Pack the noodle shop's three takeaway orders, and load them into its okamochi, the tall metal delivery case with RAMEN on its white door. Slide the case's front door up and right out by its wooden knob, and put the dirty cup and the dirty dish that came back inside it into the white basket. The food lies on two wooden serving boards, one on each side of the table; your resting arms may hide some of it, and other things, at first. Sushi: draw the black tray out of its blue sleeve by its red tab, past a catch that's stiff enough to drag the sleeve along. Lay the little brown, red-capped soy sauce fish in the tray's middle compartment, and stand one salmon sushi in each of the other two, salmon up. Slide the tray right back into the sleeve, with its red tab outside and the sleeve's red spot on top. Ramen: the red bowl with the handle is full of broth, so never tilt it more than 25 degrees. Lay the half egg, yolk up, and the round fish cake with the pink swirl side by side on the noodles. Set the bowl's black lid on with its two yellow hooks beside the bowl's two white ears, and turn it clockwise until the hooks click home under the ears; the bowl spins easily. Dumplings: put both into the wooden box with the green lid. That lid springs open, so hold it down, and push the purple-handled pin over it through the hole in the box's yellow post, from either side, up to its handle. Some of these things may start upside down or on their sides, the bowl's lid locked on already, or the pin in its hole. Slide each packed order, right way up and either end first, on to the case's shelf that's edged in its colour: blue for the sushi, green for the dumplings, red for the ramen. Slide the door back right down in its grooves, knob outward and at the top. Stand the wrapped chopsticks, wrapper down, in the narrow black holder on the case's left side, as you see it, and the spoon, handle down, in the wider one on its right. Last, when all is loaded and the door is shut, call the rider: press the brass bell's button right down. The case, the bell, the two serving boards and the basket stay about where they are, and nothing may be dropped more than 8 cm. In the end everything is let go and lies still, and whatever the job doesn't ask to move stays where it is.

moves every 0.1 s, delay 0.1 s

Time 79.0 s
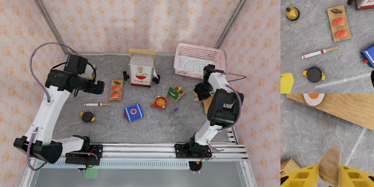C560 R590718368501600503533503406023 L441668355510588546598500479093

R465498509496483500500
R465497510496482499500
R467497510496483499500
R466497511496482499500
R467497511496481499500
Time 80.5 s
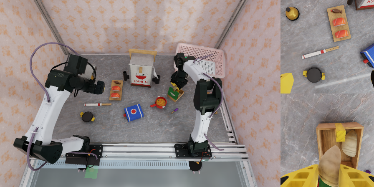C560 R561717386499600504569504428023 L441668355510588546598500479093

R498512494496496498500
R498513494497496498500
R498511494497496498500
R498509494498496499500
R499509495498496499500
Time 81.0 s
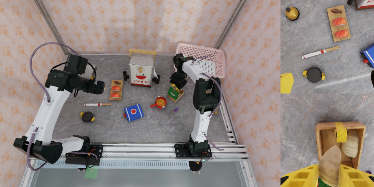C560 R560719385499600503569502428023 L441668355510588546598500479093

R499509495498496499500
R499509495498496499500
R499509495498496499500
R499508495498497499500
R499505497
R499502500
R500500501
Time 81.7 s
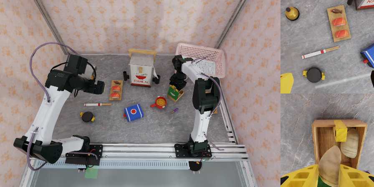C560 R560721384500600500572500430023 L441668355510588546598500479093

hold
hold
R501505503503500498500
R501508505505501497500
R501509506506501496500
R502506505505501497500
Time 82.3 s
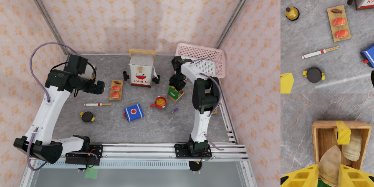C560 R559724384501600501573500431023 L441668355510588546598500479093

R502503505504502498500
R503503502503502498500
R503503500502502498500
R503505499
R502502500
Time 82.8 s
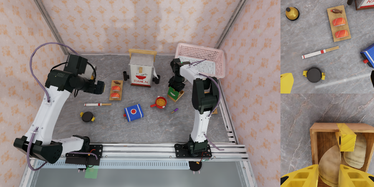C560 R559727383502600503573500432023 L441668355510588546598500479093

R502499502
R502497502
R502496502
R502496502
R502496501
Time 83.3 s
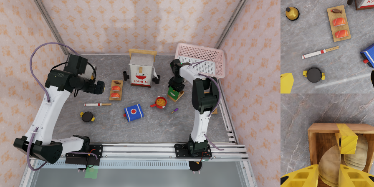C560 R560728384503600503573500432023 L441668355510588546598500479093

R502496501
R501496501
R500496501
R500497501
R500497501
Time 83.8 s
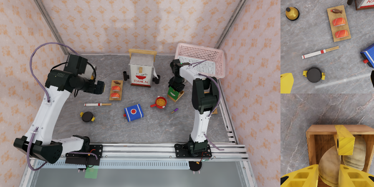C560 R560728384504600504572500430023 L441668355510588546598500479093

R500497501
R500497500
R500497500
R500497500
R500496501
R500496501
R500497501
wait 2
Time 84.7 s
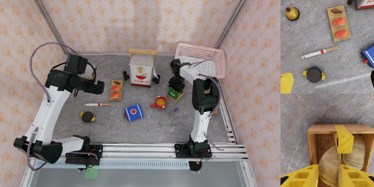C560 R560727384504600504572500430023 L441668355510588546598500479093

hold
hold
R500500500499500500522
R500500500499500500522
R500500500499500500513
hold
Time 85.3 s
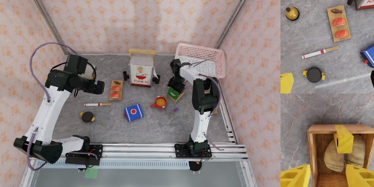C560 R560727384504600504572500430044 L441668355510588546598500479093

hold
hold
R500493496498500499500
R501487492496500499500
R502477488495500499500
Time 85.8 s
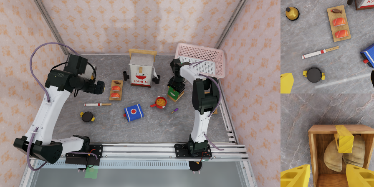C560 R560726384504600504572500430044 L441668355510588546598500479093

R502469485494500499500
R502453489495500499500
R503440494497501499500
R503437486502504497500
R504441473505508495500
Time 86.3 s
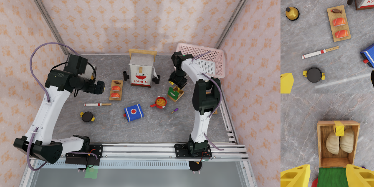C560 R560709386504600506571502430044 L441668355510588546598500479093

R504461454505511492500
R502477448506512491500
R503495449503512491500
R502506455504511492495
R501511459506510493495
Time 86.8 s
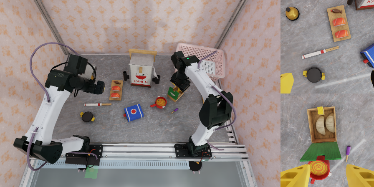C560 R558696368513598514564503423043 L441668355510588546598500479093

R499512459508509494492
R497521474509507497494
R496532487509505498500
R497543496507504499500
R498546502505503499500
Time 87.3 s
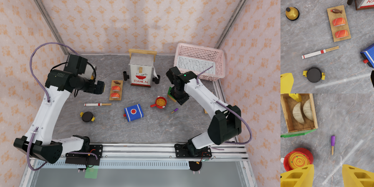C560 R557705353519597517561502421034 L441668355510588546598500479093

R499539506505502500500
R500532509505501500500
R500529508504501500500
R501525506
R504523503501501498500
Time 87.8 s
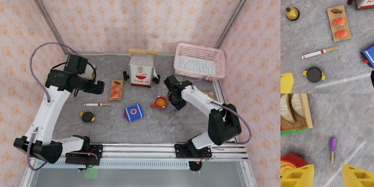C560 R557716353518596520560505420034 L441668355510588546598500479093

R505522501499501498500
R507522499498501497500
R507521499497501497500
R507520498497500497500
R508520498497501497500
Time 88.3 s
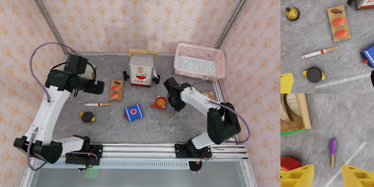C560 R557719353518596519560504420034 L441668355510588546598500479093

R509520497497501497500
R508518497497501497500
R507515498497500497500
R506513499498500497500
R506512499498500497500
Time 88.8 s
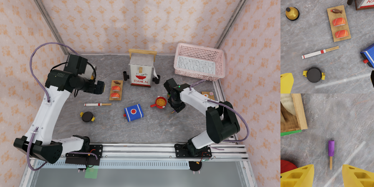C560 R558721352519597518560503420034 L441668355510588546598500479093

R507512499498500497500
R507512498498500497500
R506510498498500498500
R504505500
R501502501
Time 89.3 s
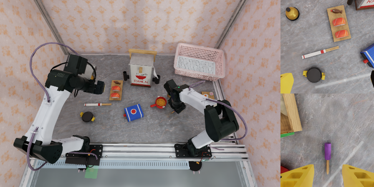C560 R559724352521597516560501420034 L441668355510588546598500479093

hold
hold
hold
hold
R500506503501500500500
R500512508503500501500
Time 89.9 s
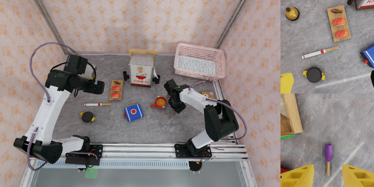C560 R559725352521596517560501420034 L441668355510588546598500479093

R501517508
R502517508
R501514508
R500509508
R500507506501500501500
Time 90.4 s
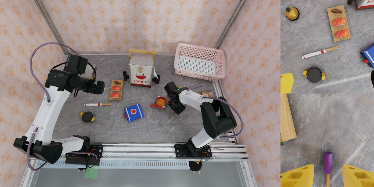C560 R561732353521596517560501420034 L441668355510588546598500479093

R501506504
R502507502
R502508500499500500500
R502508500
R501506500
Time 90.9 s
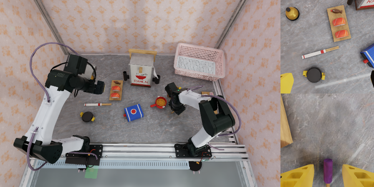C560 R562735353521596516560500420034 L441668355510588546598500479093

R500503500
R499500501
R499500502
R499500502
R499500502
R499499502
hold
R499500501500501501494
R499500501500501501494
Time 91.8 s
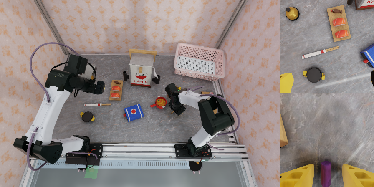C560 R562735353521596517560501420032 L441668355510588546598500479093

R499500500500500500488
R499500499499500500488
R499500500499500500488
R499500499499500500490
R499499500499500501492
